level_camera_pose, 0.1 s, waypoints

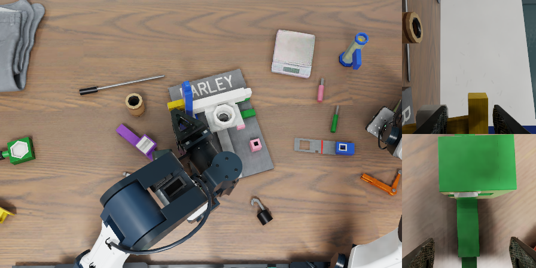R 459 891 324, 33 85 41, 78 -1 -62, 58. L -54 794 313, -57 0 82, 2 -100 2, 35. Camera 925, 0 95 33, 100 0 0
R615723331533585541578499438058 L486699328443500582502400502035

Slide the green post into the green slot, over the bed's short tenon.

R615724333533584542580500439058 L486699328444500583501400501036
